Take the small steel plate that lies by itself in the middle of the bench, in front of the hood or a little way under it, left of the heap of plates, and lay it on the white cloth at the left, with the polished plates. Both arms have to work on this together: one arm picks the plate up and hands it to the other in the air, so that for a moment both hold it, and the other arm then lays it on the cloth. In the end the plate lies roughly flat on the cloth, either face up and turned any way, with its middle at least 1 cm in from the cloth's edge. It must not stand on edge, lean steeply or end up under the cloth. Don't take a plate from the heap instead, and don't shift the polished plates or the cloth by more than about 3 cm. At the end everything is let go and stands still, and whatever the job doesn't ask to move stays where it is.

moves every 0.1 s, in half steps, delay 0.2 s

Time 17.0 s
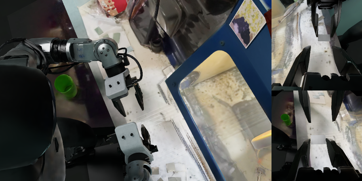C572 R495673285497567574595479522032e485638204 L491669292533555423406521475045e429649326

R506474515510496493500
R506474515510496493500
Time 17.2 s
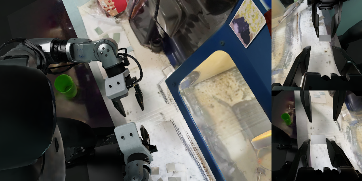C572 R495673285497567574595479522032e485638204 L491669292533554423406521475045e429649326

R509478512508498493500
R505484509506500495500
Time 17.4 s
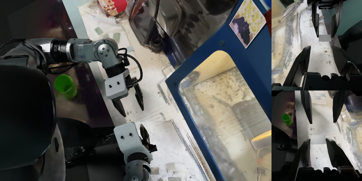C572 R495672286497565576595478523032e485638204 L491669292533554423406521475045e429650326

R504492505
R503496502
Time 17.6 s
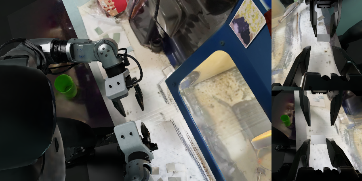C572 R495670286497564577594476523032e485637204 L491669292533554423406521475045e429650326

hold
hold
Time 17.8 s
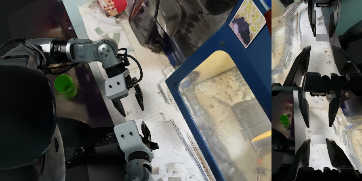C572 R496669287498563577594475523032e485637204 L491669292533554423406521475045e429650326

hold
hold
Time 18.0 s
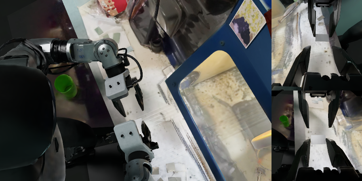C572 R496669287498563577594475523032e485637204 L491669292533554423406521475045e429650326

L502504491
L505512481502502501500
L505512476
L504510478
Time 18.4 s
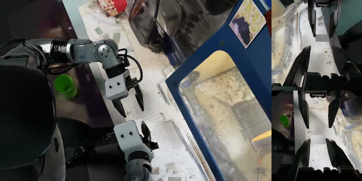C572 R496669287498563577594475523032e485637204 L492670291533554423406522475045e429650326

L502506481
L503502482
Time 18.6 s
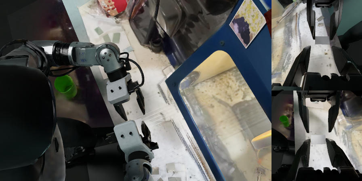C572 R496669287498563577594475523032e485637204 L492671289532555423405521475045e430651325

L501500488
L499500494
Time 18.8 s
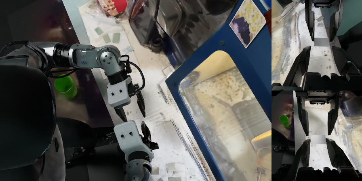C572 R496670287498563577594475522032e485637204 L493671288532555423405521475045e431651325

hold
hold
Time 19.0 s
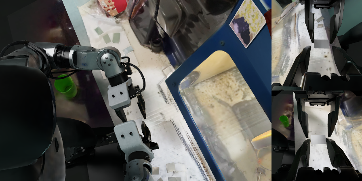C572 R496670287498563577594475522032e485637204 L493671287532555423405521475045e431651325

hold
L498500499500500500494
L498500499500500500494
L500500500500500500488
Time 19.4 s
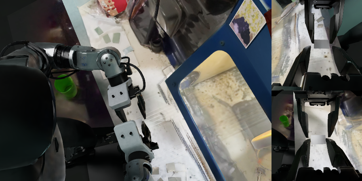C572 R496670287498563577594475522032e485637204 L493671287532555423405521476043e431651325

L500500500500500500488
L500500500500498500488
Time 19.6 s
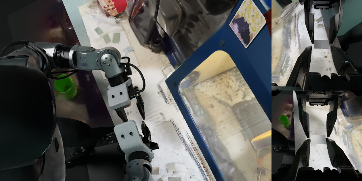C572 R496670287498563577594475522032e485637204 L493671287532555423405521476036e431651325

L498500499502500501488
L498500499502500501494
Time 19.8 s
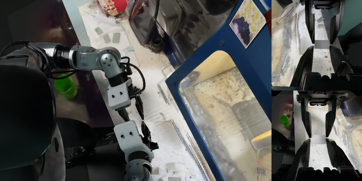C572 R496670287498563577594475523032e485638204 L493671287533555423406522475032e431651325

L498500499500500500494
L500500500500500500494
